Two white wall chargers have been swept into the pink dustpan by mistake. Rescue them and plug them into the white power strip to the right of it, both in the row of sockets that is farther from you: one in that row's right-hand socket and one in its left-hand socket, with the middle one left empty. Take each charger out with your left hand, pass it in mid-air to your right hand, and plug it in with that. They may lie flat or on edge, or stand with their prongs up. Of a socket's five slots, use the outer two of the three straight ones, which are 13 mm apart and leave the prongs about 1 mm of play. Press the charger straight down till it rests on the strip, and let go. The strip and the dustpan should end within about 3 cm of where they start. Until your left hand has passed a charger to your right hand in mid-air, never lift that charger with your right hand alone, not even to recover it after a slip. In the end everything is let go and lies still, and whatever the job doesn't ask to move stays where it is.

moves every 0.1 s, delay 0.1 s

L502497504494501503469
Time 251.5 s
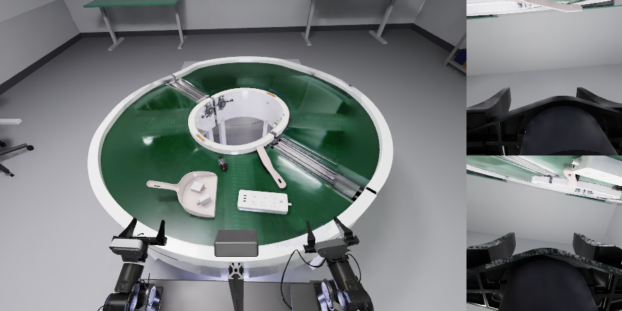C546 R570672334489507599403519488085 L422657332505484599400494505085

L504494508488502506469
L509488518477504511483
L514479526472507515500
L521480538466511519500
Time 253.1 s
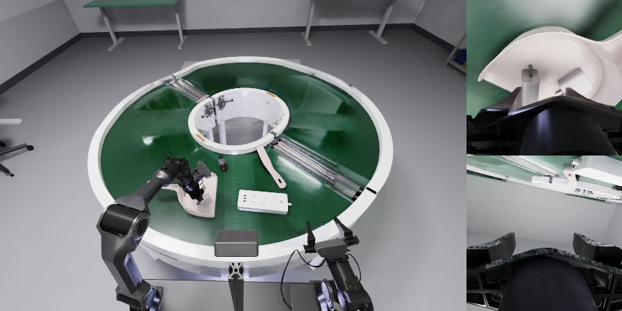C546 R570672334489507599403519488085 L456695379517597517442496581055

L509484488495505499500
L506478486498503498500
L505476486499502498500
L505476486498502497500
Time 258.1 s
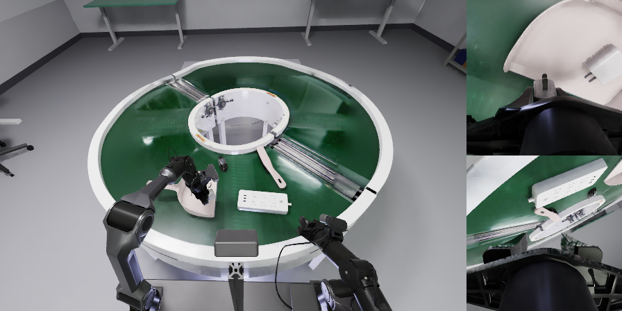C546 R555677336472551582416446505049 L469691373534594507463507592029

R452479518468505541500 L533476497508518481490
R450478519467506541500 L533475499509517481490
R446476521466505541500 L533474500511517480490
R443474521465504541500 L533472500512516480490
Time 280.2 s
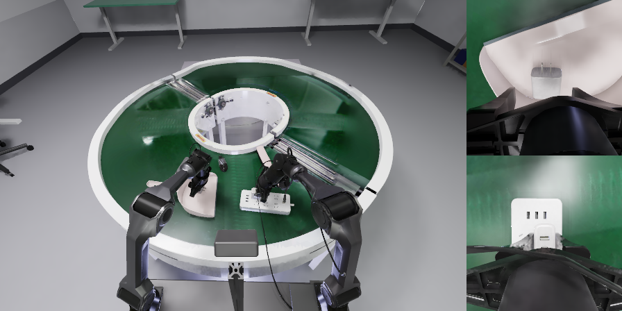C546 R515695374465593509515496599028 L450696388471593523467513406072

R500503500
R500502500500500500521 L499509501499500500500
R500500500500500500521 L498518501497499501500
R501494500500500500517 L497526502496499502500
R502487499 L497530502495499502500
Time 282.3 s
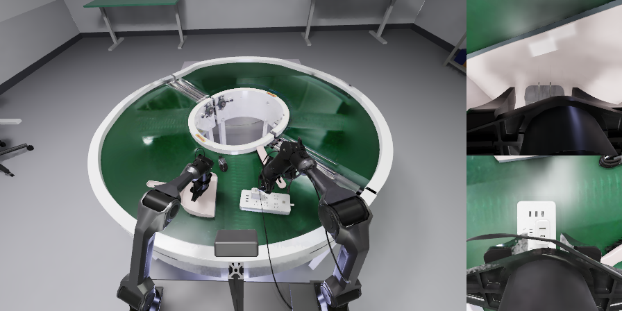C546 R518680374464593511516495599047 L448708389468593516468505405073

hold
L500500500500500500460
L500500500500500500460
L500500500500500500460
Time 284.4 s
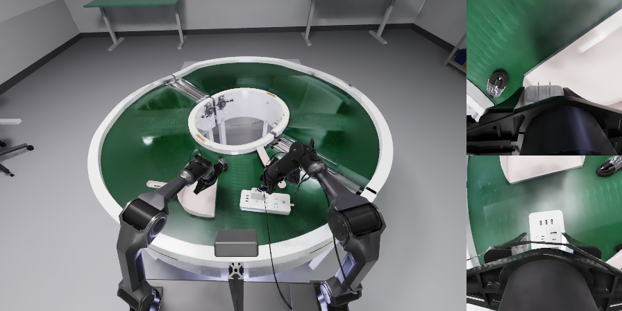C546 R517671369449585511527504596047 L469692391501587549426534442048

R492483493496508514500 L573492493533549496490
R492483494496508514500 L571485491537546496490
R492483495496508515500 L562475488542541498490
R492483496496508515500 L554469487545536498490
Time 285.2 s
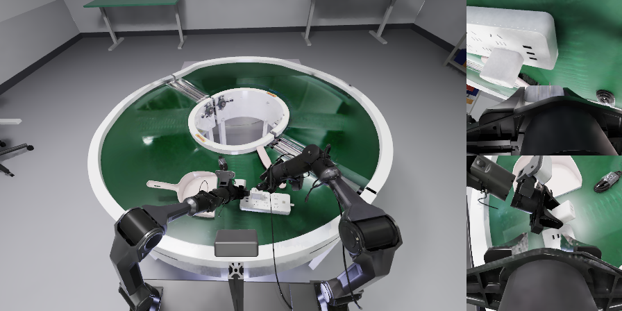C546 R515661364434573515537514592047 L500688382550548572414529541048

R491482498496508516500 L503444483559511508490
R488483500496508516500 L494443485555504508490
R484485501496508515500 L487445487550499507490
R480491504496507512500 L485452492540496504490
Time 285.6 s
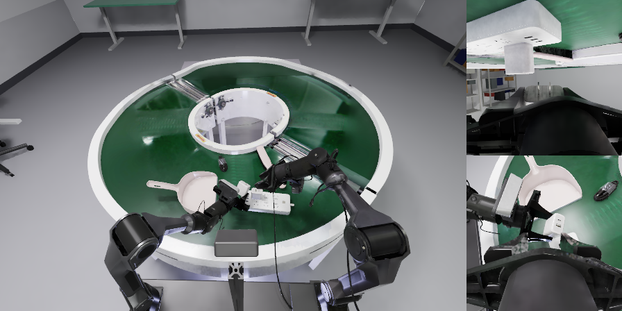C546 R513656363426565519541521589047 L501677374559518579421490561048

R477496505497505509500 L485457495533495502490
R477500505497502507500 L490465499523495498490
R478502504497501506500 L494470502516495495490
R482503504496501505500 L496474504511496494490
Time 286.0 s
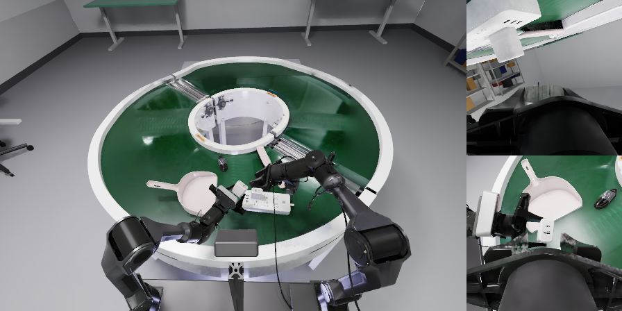C546 R508654363424562522543522588047 L499671371559506581423472558048

R485505505496502504500 L496477505510496493490
R488505505496502504500 L496477505509496493490
R490504505496502504500 L496478505509496493490
R492504505496501504500 L497480505508497494490
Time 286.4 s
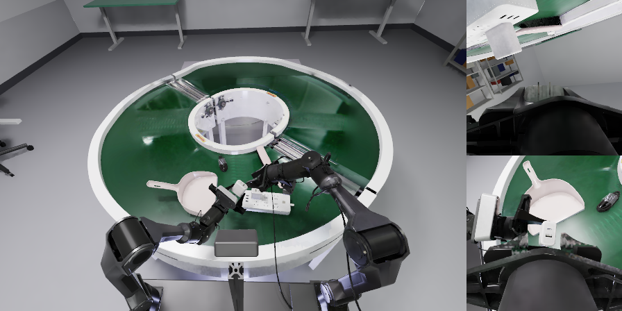C546 R506655364424561522543522587047 L498669371557503582422472556048

R493504505496501504500 L498483504507498495490
R493504505496501504500 L499487503506498496490
R493504504496501504500 L500491502504499497490
R494503504497501503500 L500495501
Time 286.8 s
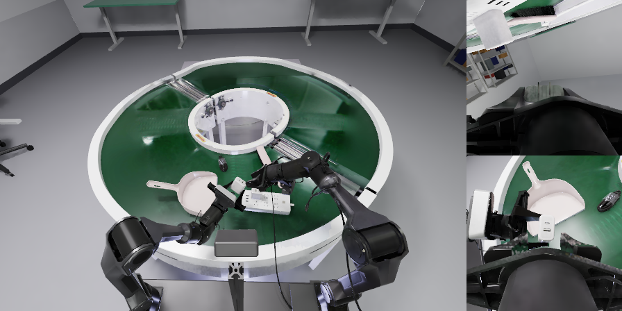C546 R506655364423561521543525587047 L498665372556496583420472553048

R496501502 L501498501
R498500501
hold
hold
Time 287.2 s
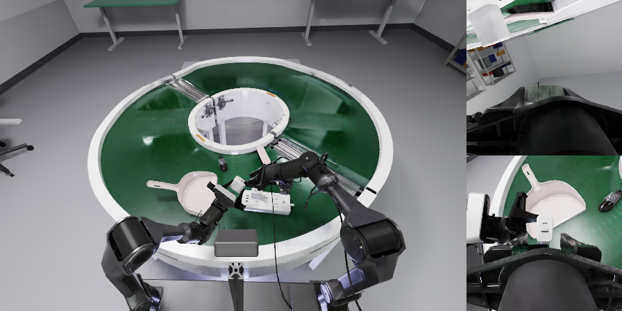C546 R505656365423560521544526586047 L498665372556496583420472552048

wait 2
R492504501
R485509502
R479513504501501500500
R477515505
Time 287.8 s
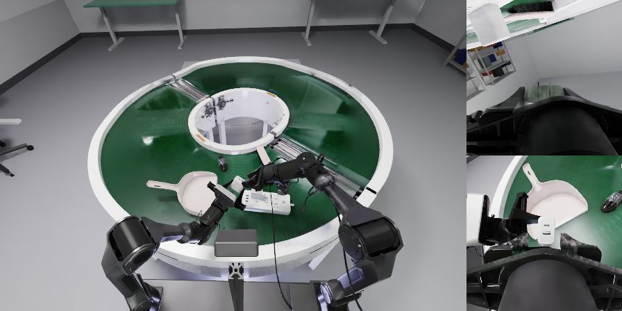C546 R501658365423560521544527586047 L498665372556495583420472552048

R481514504
R486512503501501500500
R492508502
R495505501
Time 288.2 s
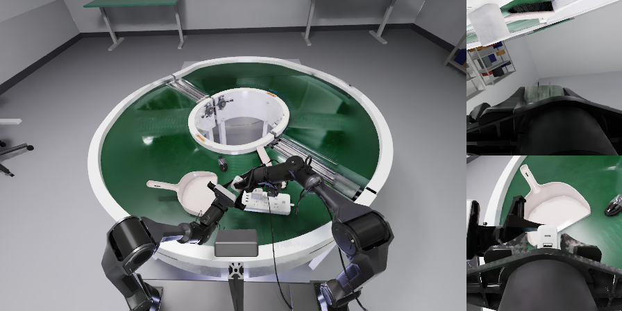C546 R495662367423559523545526585047 L498665372556495583420472552048

R498503500
hold
R501500498
R501500498
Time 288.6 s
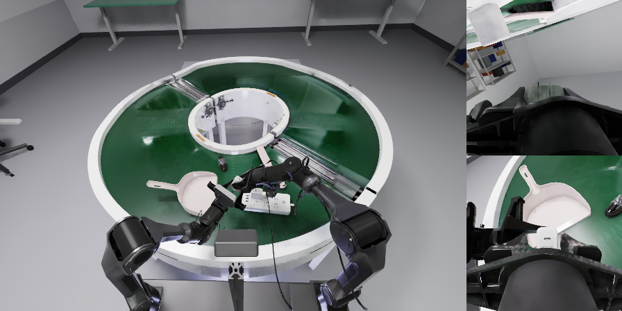C546 R494663368423559523545526585047 L498665372556495583420472552048

R501500498
hold
hold
hold
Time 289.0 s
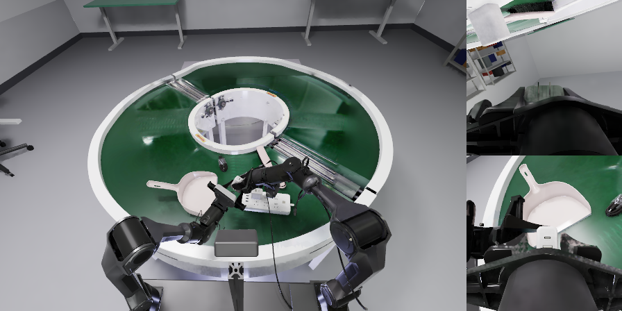C546 R494663367423559523545526585047 L498665372556495583420472552048

R501499499501500499460
R501499500501500499460
R500498499501500500468
R500498497500499500473
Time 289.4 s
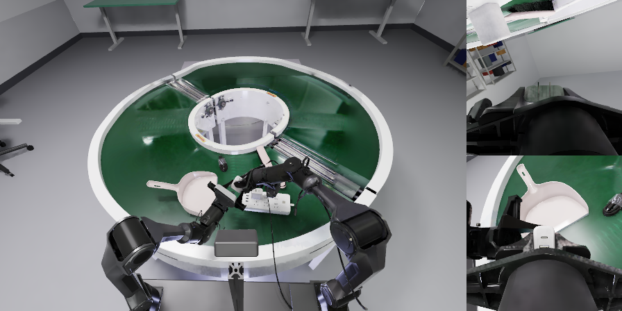C546 R495663368423560524546525585028 L498665372556495583420472553048

R500498498500499500473
R499498498500499500473
R499499498
R499499498
R499499498
R499499498
R499499498
R499499498
R499499498
R499499498
L500501500500500501524
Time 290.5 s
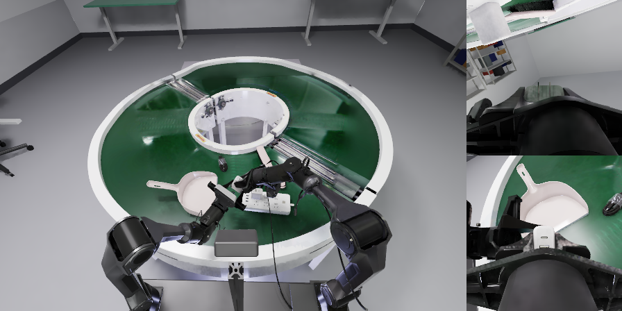C546 R495663368424560524547525585028 L498665372556495583420472553048

L500501500500500501524
L500501500500500500520
R502500504
R503501507500503500490
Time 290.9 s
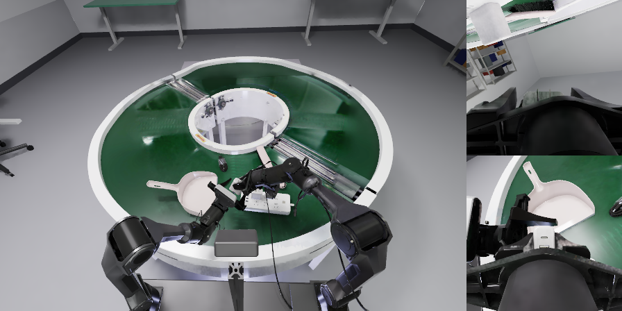C546 R494663365423560521543526587028 L498665372556495583420472553070

R503501507500503500490
R503501507500503500490
R503501506500503500490 L496501492
R502501505 L492502485
R501501503 L482502474
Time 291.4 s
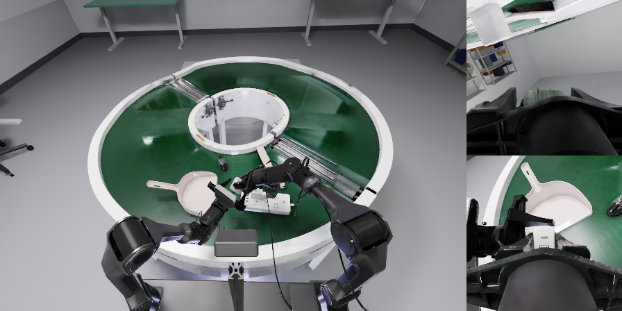C546 R494663367423560523545525586028 L497666370556496583420472553070

L476501466
R510504504503498497490 L463496466
R520508507506495493490 L453493470
R537514510509491487490 L453493477
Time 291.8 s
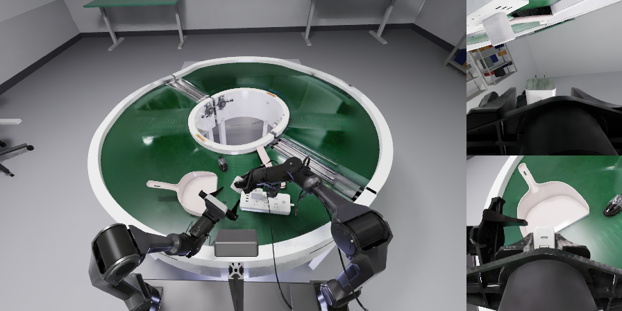C546 R497663368425561525546522586028 L487664360556496583420472553070

R549519510511486482490 L457495483
R563524509511483478490 L468499486
R571528507511481476490 L477504488
R572535503507480477490 L488508492498501502500
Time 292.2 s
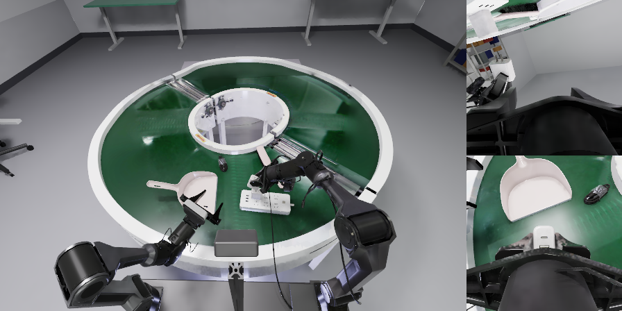C546 R516669372435572523535502594028 L474660355555492583418472551070

R570542500504480478490 L495510496497501502500
R546545497499485485490 L498509498497501502500
R525545495497489492490 L499510499497501502500
R508535493496493497490 L500510499497500502500
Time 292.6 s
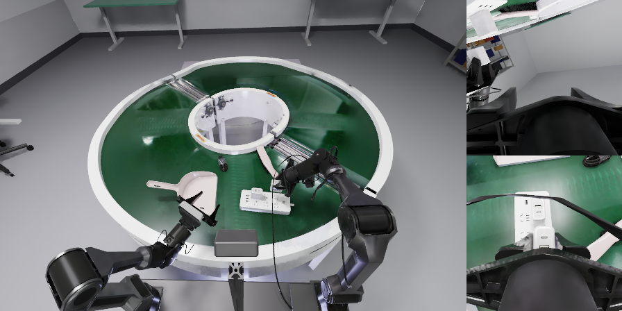C546 R534681373445582516520494598028 L473660354556492583419471552070

R502528493496495499490 L500510499497500501500
R500517495497497499490 L499509499497500501500
R499510496498497500490 L500508500
R499507495 L500505500
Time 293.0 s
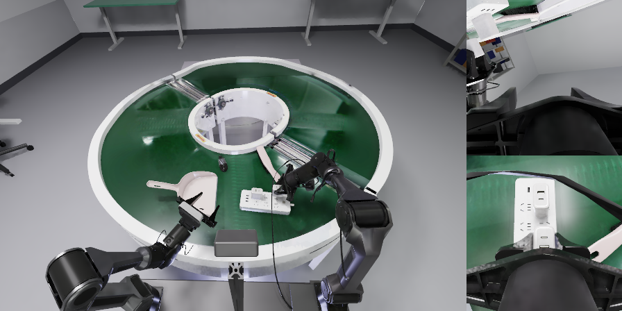C546 R535687372446583513517496598028 L472662354556494583419472552070

R499506495 L500503501
R499506494
R499506494
R499505495
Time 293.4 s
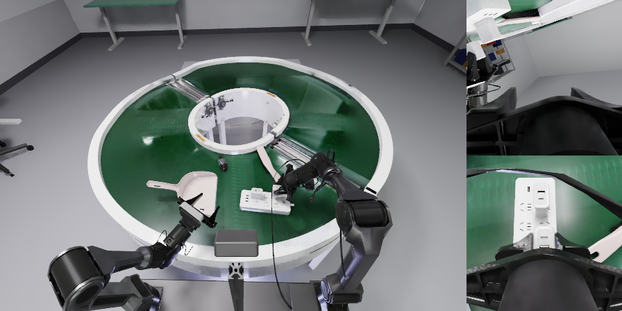C546 R535687372446583513516496599028 L472663354556495583420472552070

R500504496
R499502497
R499501497
R499500498
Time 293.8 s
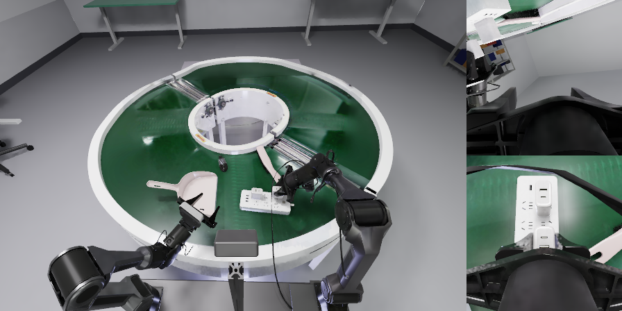C546 R535688371446583512516496599028 L472663354556495583420472552070

R500500498
hold
hold
hold
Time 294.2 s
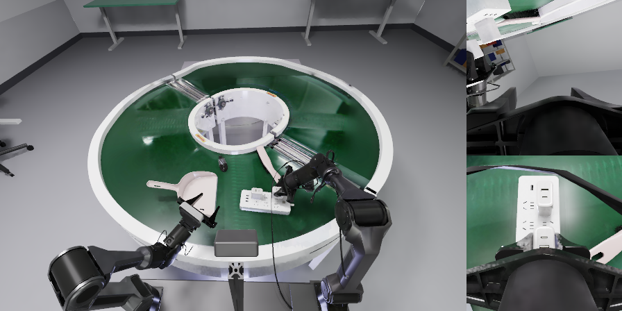C546 R534689371445583511515497599028 L472663354556495583420472552070

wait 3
R499501501
R498502503
R497503504
R496504504500499499490
R497502504
R497500505
R498500504501500500490
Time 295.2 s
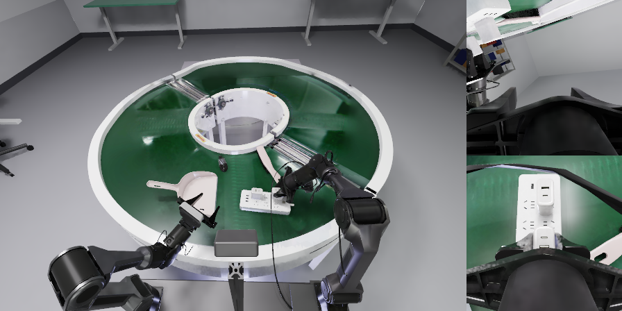C546 R534690371445583509515499599028 L473663354556495583420472552070

R499501504
R499502504500500499490
R499502504
R499502505
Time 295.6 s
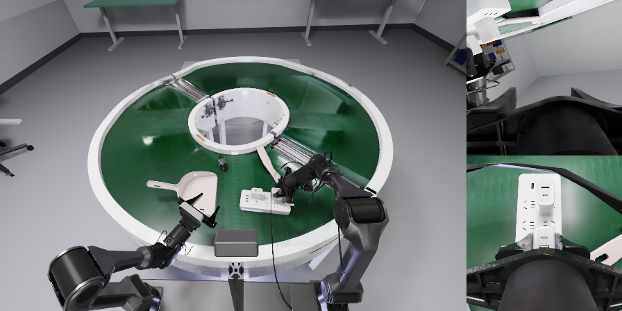C546 R534691371445583508515500599028 L473663354556495583420472552070

R499503504500500499490
R499503504
R500503504
R502503503500501499490
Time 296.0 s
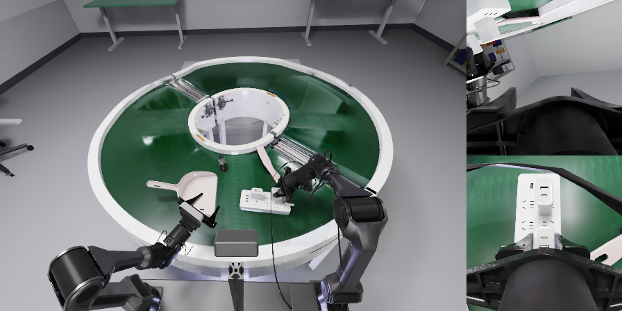C546 R534691372445583508514500599028 L473663354556495583420472552070

R503503503
R505503503499502499490
R506503502
R505503502
R505503502
R503502502
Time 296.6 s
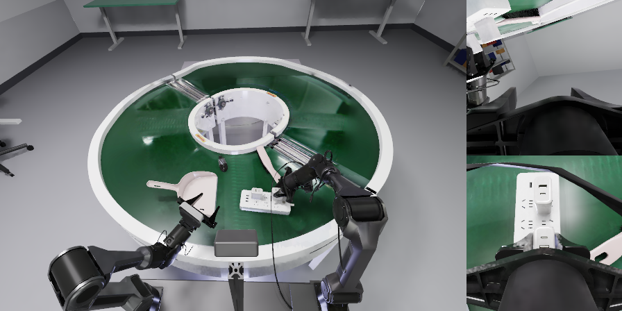C546 R534691372445583508515501599028 L473663354556495583420472552070

R503502502
R503501502
R503501502
R503501502
R502500502
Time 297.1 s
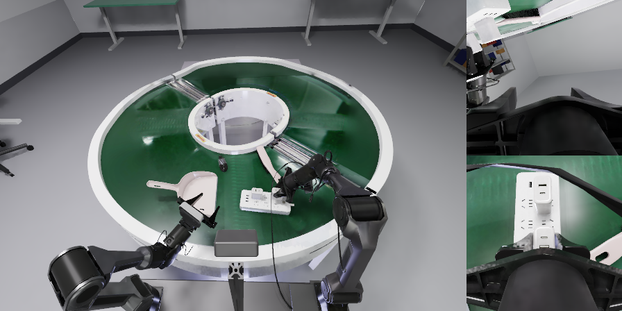C546 R534692372445583508516501599028 L473663354556495583420472552070

R502500502
R502500501
hold
hold
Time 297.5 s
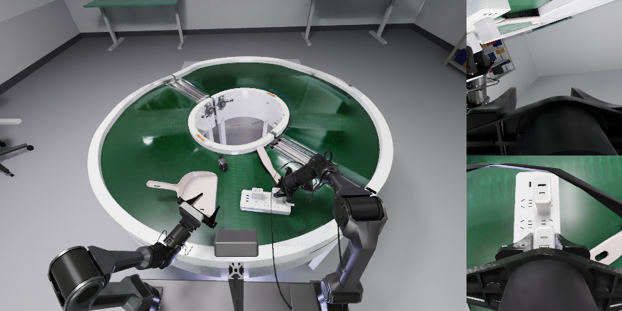C546 R535692372445583508516501599028 L473663354556495583420472552070

hold
R500502500503500500490
R499505499506500500490
R499507499505500500490
R499506499504500501490
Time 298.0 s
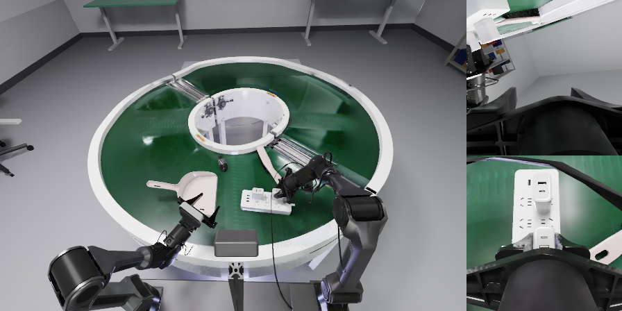C546 R536694372446584510516498599028 L473663354556495583420472552070

R497502500
R497502500
R497504500
R497504500
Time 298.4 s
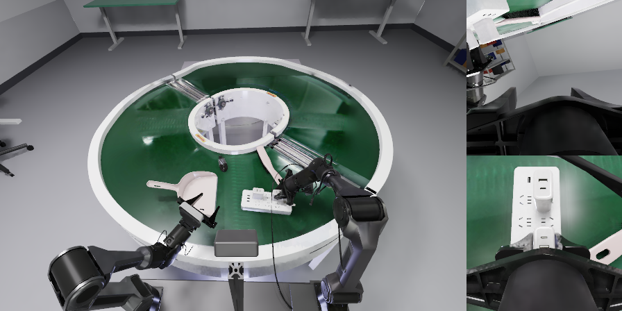C546 R536695372446583511515497599028 L473663354556495583420472552070

R497503499
R497503499
R496503499
R496503499
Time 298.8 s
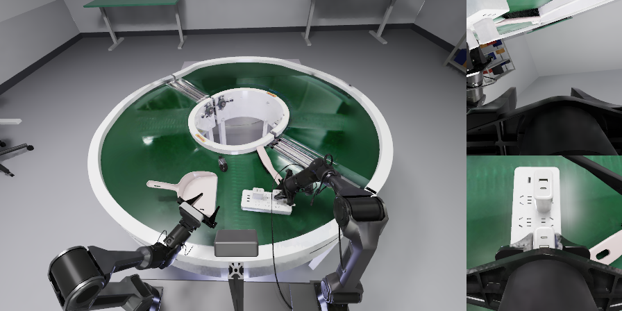C546 R536695372445583511515497599028 L473663354556495583420472552070

R496503499
R497503499
R497503499
R496503499
R498502500500500500521
R500500500500500500521
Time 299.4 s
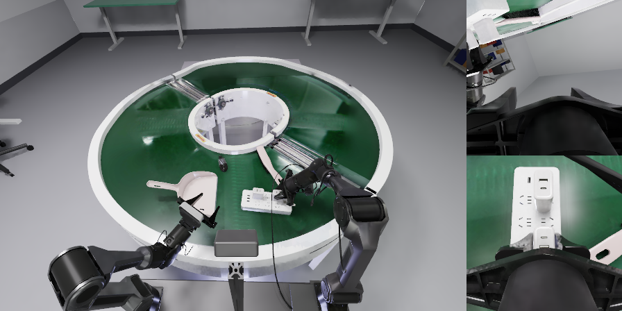C546 R536695372446583513516496599038 L473663354556495583420472552070

R502493500500500500517
R503485497
R508472495500500501500
R512460493
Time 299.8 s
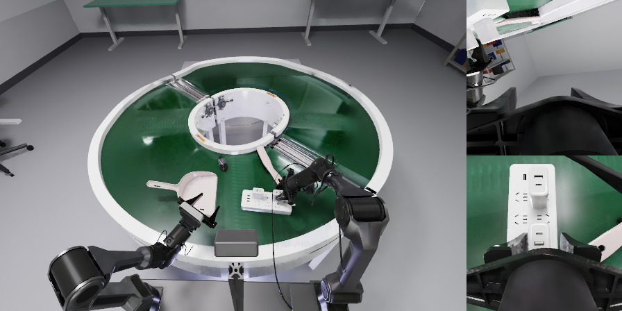C546 R538693373447584513517495598047 L473663354556495583420472552070

R523454490504502500500
R531455486507504498500
R533463484508505498500
R530472482507505498500
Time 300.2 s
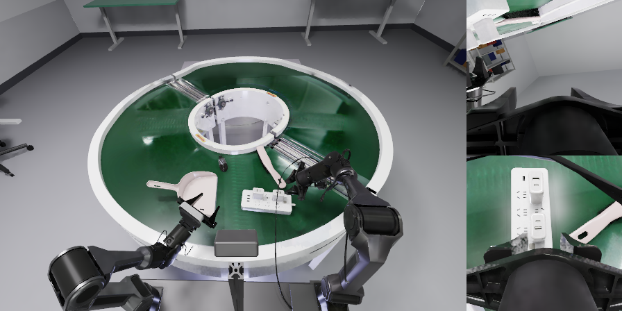C546 R548679371449583523522487597047 L473663354556495583420472552070

R522482483505503498500
R516487486504502498500
R507493491
R501497494
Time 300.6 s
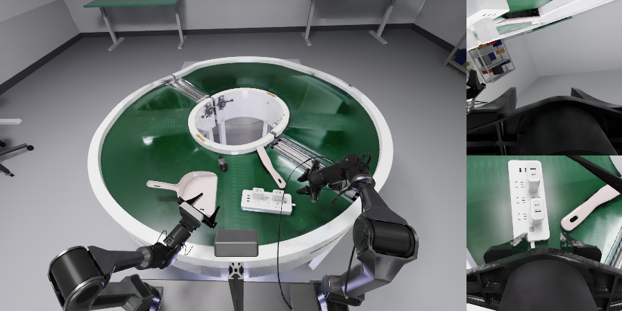C546 R556674368453583530526481594047 L473663354556495583420472552070

R497499496
R496500497
R496499497
R496499497
R497500497
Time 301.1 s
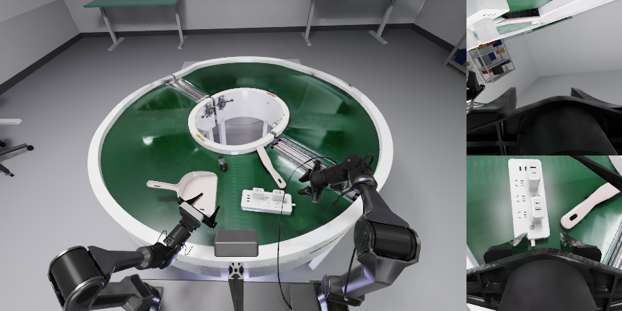C546 R556674367453583530526481595047 L473663354556495583420472552070

R497500498
R498500499
R498499500
hold
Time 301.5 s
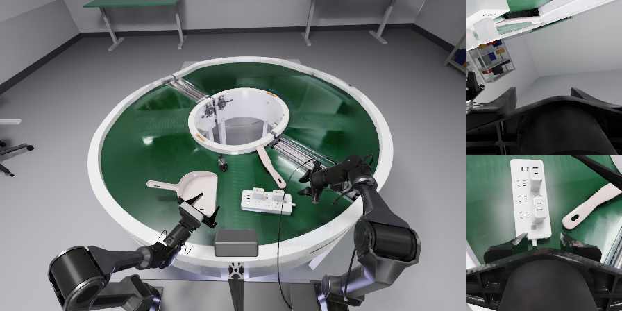C546 R556674367453583529526481595047 L473663354556495583420472552070

hold
hold
hold
hold
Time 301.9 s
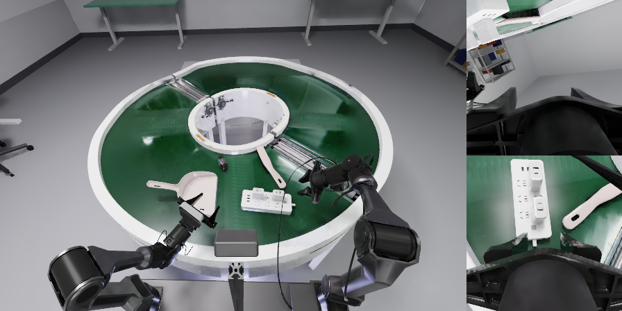C546 R555674366453583529526481595047 L473663354556495583420472552070

hold
hold
hold
hold
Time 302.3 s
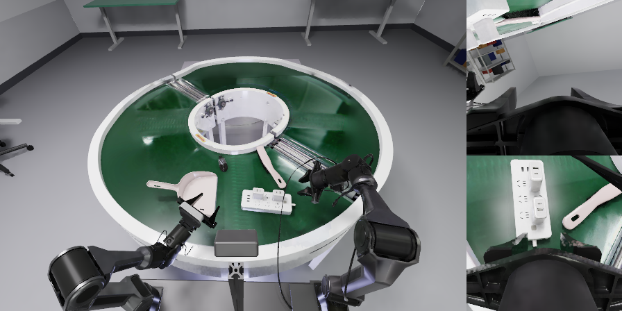C546 R555674367453583529526481595047 L473663354556495583420472552070

hold
hold
hold
hold
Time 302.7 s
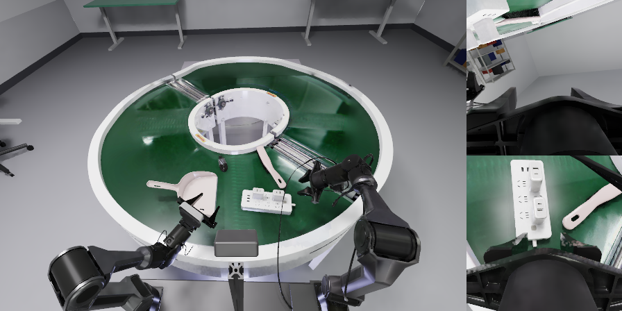C546 R555674367453583529526481595047 L473663354556495583420472552070

done
